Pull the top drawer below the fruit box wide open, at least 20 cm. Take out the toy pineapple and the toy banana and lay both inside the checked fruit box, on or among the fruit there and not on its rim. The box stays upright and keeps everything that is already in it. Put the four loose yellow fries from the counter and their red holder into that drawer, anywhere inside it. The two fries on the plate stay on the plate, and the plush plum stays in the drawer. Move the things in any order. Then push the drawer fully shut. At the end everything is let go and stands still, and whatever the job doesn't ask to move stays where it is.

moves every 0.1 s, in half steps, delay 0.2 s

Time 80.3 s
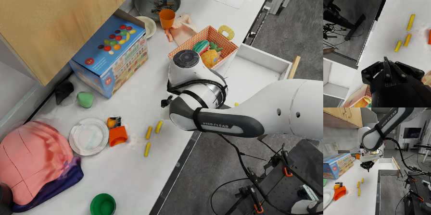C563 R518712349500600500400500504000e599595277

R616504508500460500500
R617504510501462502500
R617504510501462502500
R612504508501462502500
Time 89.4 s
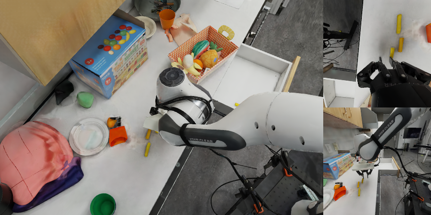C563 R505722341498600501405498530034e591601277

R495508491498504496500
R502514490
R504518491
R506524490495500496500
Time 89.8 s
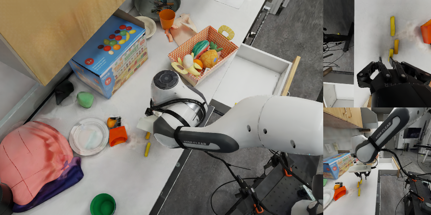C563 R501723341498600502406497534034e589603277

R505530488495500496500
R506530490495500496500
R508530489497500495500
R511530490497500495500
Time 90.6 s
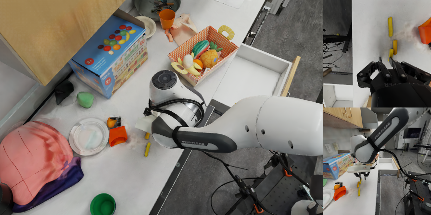C563 R500723341497600502406497535034e588603277

R517530489496498493500
R517530489496498493500
R517530489496498493500
R517530489496498493500
R517530489496498493500
R517530489496498493500
R517530489496498493500
R501512479495506494500
R486492469494514492500
R472498458493522490500
R464504456493526490500
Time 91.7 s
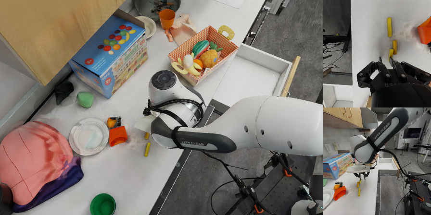C563 R499723340497600502407497536034e587604277

R464508460494524492500
R474510471494522492500
R488518481495514491500
R501524488496508493500
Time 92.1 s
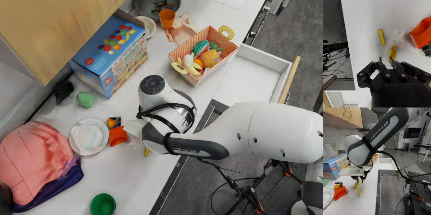C563 R492723334499600500412499547034e584606275

R509530491496504493500
R513536491496502493500
R515542490496500493500
R514548488496500493500
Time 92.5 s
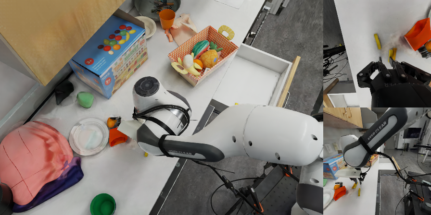C563 R489723333499600500414499551034e583608275

R514550488496500493500
R514548488496500493500
R514548488496500493500
R517548489496500493500
R517548489495500491500
R517548489495500491500
R517548489495500491500
R519548488495500491500
R520548487495498491500
R520548487495498491500
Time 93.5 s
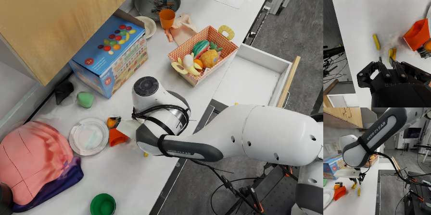C563 R488723333498600500414498552034e582608275

R520548487495498491500
R521548489495498491500
R521548489495498491500
R521548489495498491500
R500500500500500500500
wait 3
R504502500
R504502500
R504482500
R504462500
R504442500
R504422500
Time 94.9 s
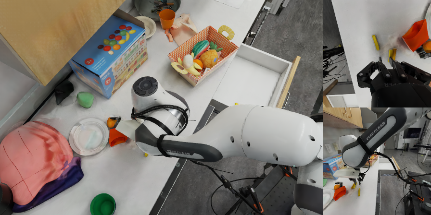C563 R488723333498600500414498552034e582609275

R496424500
R489432501498502496500
R485448501499502494500
R487460502499502494500
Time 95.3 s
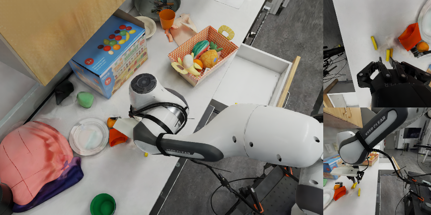C563 R486718334497600500415497552034e582608274

R488476506501502493500
R488486508501500493500
R489490510501500493500
R489490510
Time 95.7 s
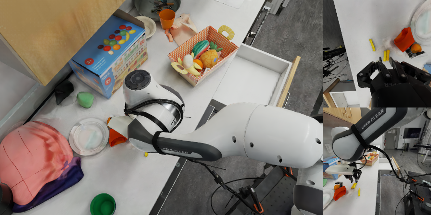C563 R483715333498600500415498553034e581609275

R489488510
R494484510
R500478509
R505476509
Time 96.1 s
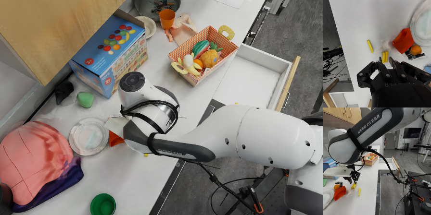C563 R480717333499600500415499553034e579612275

R506474508
R508472507
R508474507
R508476507
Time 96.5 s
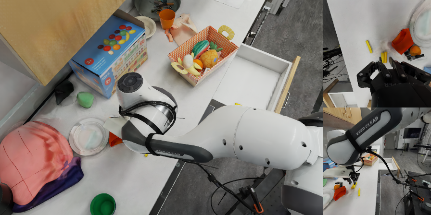C563 R479718333499600500415499552034e578613275

R508482507
R509488504
R507494501
R505496497
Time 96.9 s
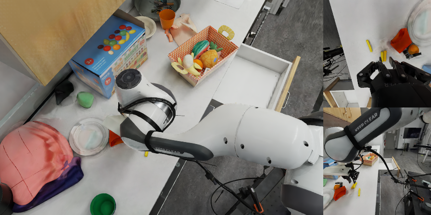C563 R479715334500600500415500553034e578613276

R504498495
R502500495
R502500495
R502502495
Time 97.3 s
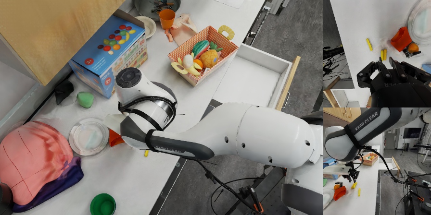C563 R480714335501600500415500553034e578613276

R503502496
R504502498
R504502500
hold
hold
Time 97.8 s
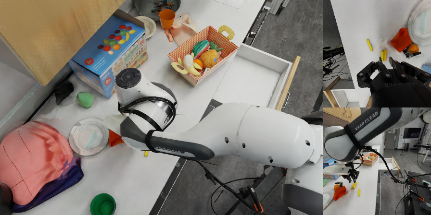C563 R480715334501600500415501553034e579613276

hold
hold
hold
hold
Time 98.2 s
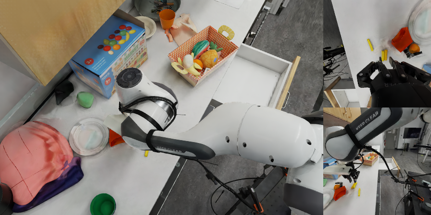C563 R481715334501600500415501553034e579613276

R497520499501500502514
R497534499501500502514
R496542500501500502511
R493544504
R489542505
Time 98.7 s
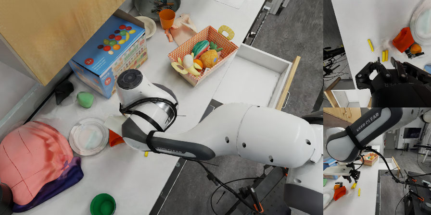C563 R481716334501600499415501553045e579613276

R488540508
R487536509
R487530509
R487528509
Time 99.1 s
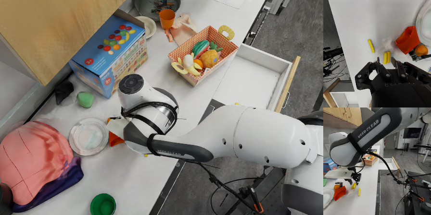C563 R482721333502600499415502553048e578614276

R486528507
R486530507
R486526507
R486522507
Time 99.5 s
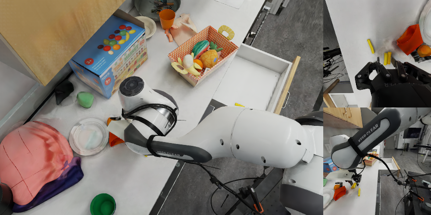C563 R482723333502600500415502553048e578614276

R484518508
R484514508
R486512507
R487508505
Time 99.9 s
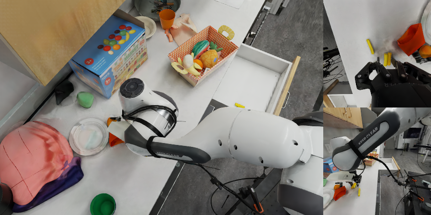C563 R482725333502600500415501553048e577615276

R488502504
R490498503
R495498503
hold
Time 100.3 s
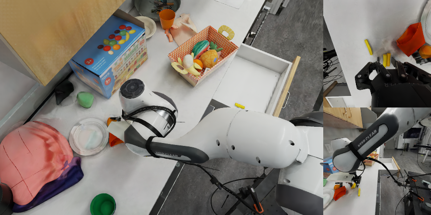C563 R481727334500600500415500553048e576616276

hold
hold
hold
R504500498
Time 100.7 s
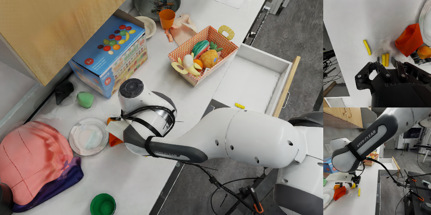C563 R480727334500600500415500553048e576617277

R504500498
R504500498
R504500498
R504500498
R504500498
R504500498499500498460
R504498498499500498460
R502498499500500500460
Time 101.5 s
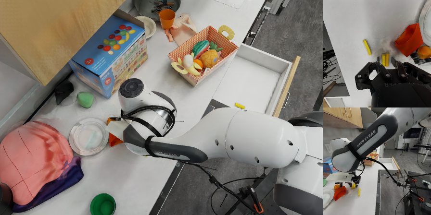C563 R480726334500600500415500553047e576617277

R504500498500500500464
R504502498500500500473
R504502498502500499474
R504490498502500499477
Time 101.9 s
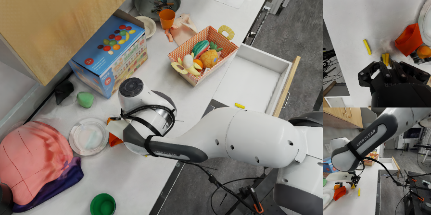C563 R480726334500600500415500553026e576617277

R504480498502500499476
R504464498502500499476
R503448496500500500478
R501452497500500500479
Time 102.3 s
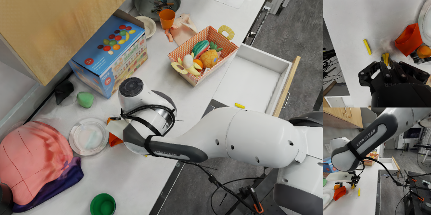C563 R480726334500600500415500553021e576617277

R501460497502500499479
R502472499502500499479
R502482499
R502486499
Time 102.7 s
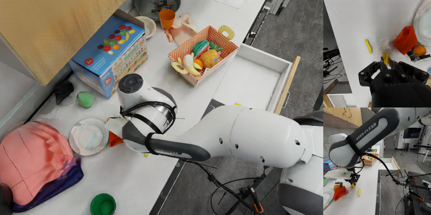C563 R480721334500600499415500553022e577615276

R500486500
R501486502
R501488502
R504492503
R503498501
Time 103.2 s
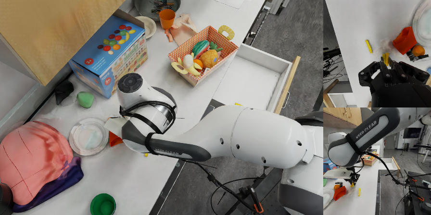C563 R480720334500600499415501553022e577615276

hold
hold
hold
hold
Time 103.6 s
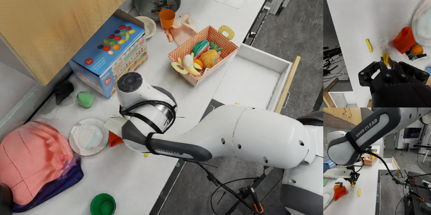C563 R480719334500600500415500552022e578614276

hold
hold
hold
hold
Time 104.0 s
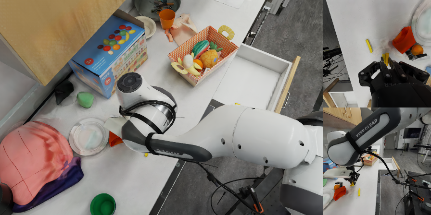C563 R480719334501600500415500553022e578614276

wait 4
R520466508501488502490
R541432515501476502490
R568402524498464501490
R591384525496456502490
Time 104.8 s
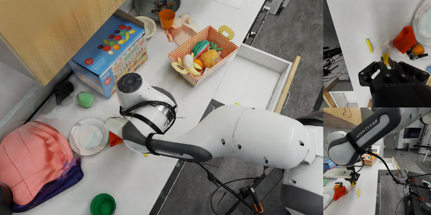C563 R481719334501600501414500551022e579613276

R605400525496454500490
R612424522496456500490
R605452516496460500490
R604480514496462500490
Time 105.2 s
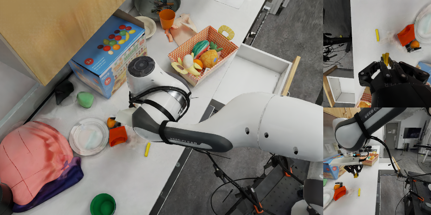C563 R491705340501600502406500535022e587604276

R600496516496462502490
R593504520497466504490
R591508525498466505490
R592508527500466504490
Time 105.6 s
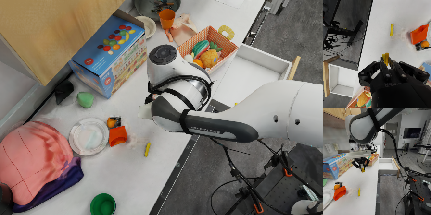C563 R505701343503600500402503518022e596597276

R588508527501466506490
R588508527501466506490
R588508527501464506490
R583508527501466506490
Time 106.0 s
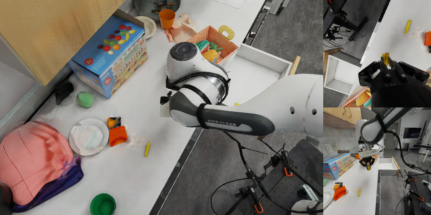C563 R519704347503600499400503504022e602593276

R586508528502466508490
R588510532502464508490
R582510530504466507490
R585510531503466505490
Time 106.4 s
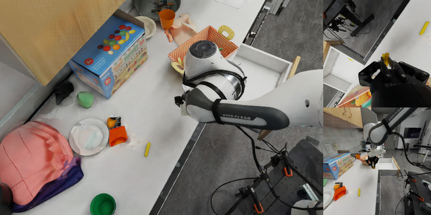C563 R531707351503600499401503489022e608590277

R585512531503466505490
R581512531503466505490
R583514534504466507490
R583514536504466507490
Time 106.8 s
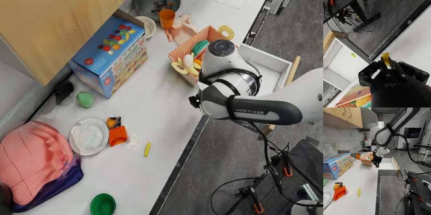C563 R543710354503600498403503476022e612588277

R580514533504468507490
R581514535504468507490
R581516535504468507490
R576514535504468507490
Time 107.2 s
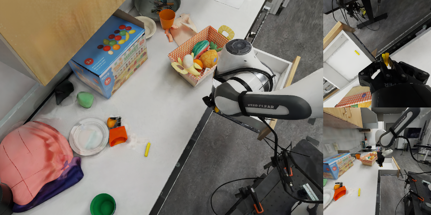C563 R556714358503600498408502462022e616587278

R579516536504468507490
R579518536505468506490
R574518534505470506490
R576520535504470507490
